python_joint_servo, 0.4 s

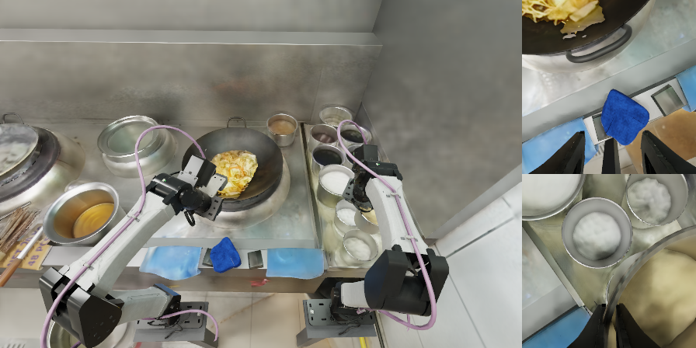R joints -8 79 74 -66 15 23, 285 -347 275, 26 -30 -92, -57 -82 11, 6. L joints -27 73 72 -64 -1 -1, 259 130 291, 38 -18 -91, -43 -90 0, 37. Camera -128 -9 917, 64 -2 -77, -2 -100 1
right.servo_j([-0.148, 1.379, 1.286, -1.155, 0.264, 0.395])
right.gripper.move(0.006)
left.servo_j([-0.476, 1.270, 1.252, -1.120, -0.014, -0.025])
left.gripper.move(0.037)

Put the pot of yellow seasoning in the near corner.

right.servo_j([-0.338, 1.405, 1.401, -1.223, 0.217, 0.325])
right.gripper.move(0.000)
left.gripper.move(0.038)
